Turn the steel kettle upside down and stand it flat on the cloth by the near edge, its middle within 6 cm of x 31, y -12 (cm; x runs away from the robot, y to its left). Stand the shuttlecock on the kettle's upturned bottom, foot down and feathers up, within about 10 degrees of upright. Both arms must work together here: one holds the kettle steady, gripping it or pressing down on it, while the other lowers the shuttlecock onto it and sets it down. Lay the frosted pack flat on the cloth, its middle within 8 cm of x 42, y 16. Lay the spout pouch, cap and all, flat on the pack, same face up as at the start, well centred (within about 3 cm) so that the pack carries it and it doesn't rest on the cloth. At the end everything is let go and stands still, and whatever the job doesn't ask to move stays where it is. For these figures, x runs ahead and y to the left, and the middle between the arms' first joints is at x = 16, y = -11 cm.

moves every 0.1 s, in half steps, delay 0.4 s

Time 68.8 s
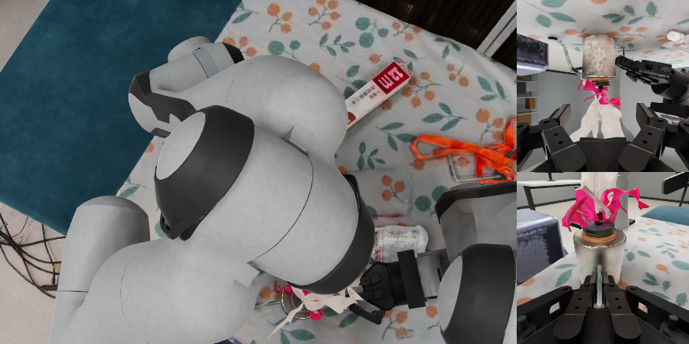C574 R530762269407534487486500599005e566625253 L508740293543530415589499545075e503628280

R502504499
R502504499
R502504499
hold
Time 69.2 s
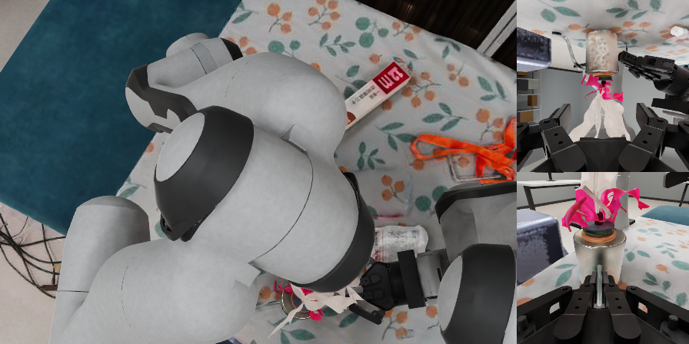C574 R530762269407534487486500599005e566625253 L507738294542528414590500544075e503628280

R502504499
L501500502503500498500e496496493
R502504499 L502498512511502496500e490488490
L502494529522504490500e479478482
R502504499 L505490550535508485500e461464476
R502504499 L507484570547510478500e442450471
R502504499 L510476586558512472500e419434470
L513466601563514465500e394424475
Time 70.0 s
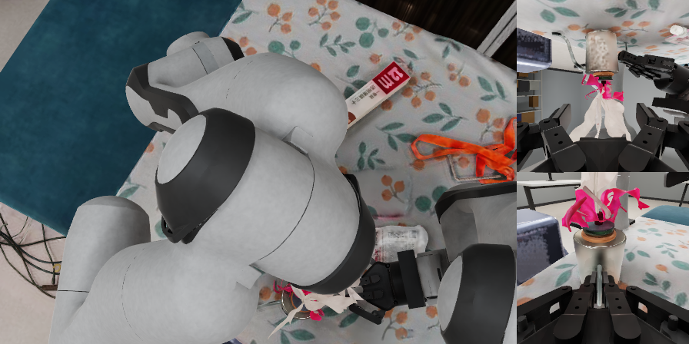C574 R530762269407534487486500599005e566625253 L507737294542529414590498543075e503628279

L513458612567512460500e373418482
L511454625567512456500e355420495
L506454632566508454500e342424509
R502504499 L497462637564506455500e333432525
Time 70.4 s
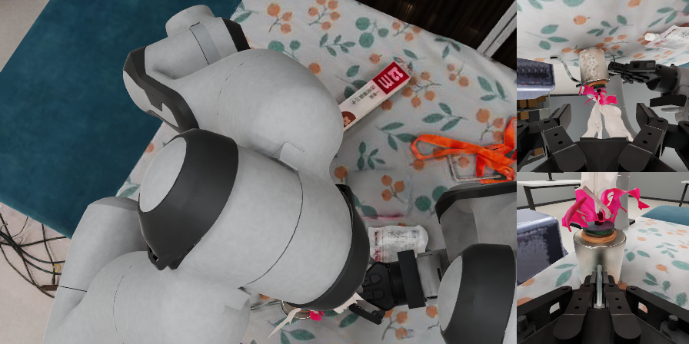C574 R530762269407534487486500599005e566625253 L507735305540545420592480534075e499624274

R502504499 L487474640561504454500e327444543
R502504499 L477492639557504459500e328458562
R502504499 L468516635548502464500e333474582
L460544628542500469500e346488601
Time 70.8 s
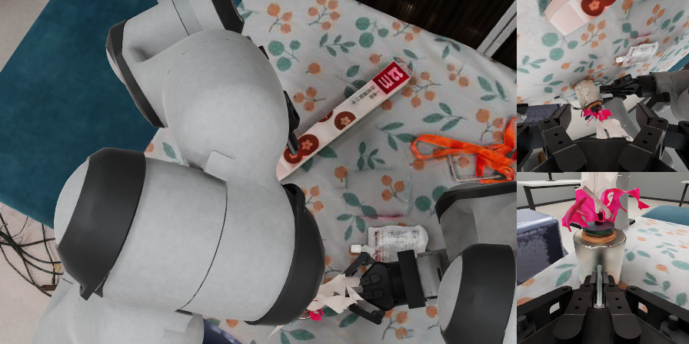C574 R530762269407534487486500599005e566625253 L506728324544564437588454513075e485615270

R502504499 L451570621536500475500e360504613
R502504499 L443594610531498482500e378516621
L439612599525498491500e398528624
R502504499 L435622585521500497500e417536622
